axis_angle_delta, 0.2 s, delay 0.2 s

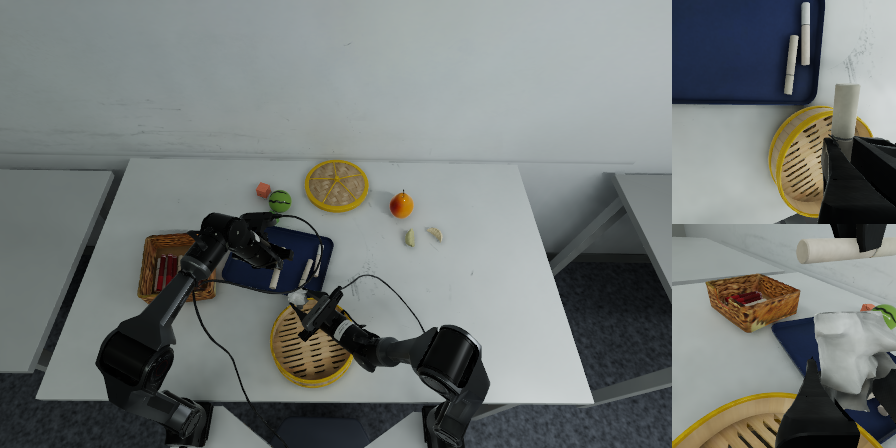R 259 47 138, 62 75 -23, 78 -62 10, 43. L 314 102 219, 15 -33 -93, -15 -94 31, 14. Camera -103 -31 1045, 54 -1 -84, 1 -100 2

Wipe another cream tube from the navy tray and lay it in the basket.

right position: 0.3 3.2 0.2; rotation: 0.09 0.12 0.99 3.0; gripper: 3.8
left position: -0.1 0.2 0.2; rotation: -0.09 0.01 -1.00 0.4; gripper: 0.0
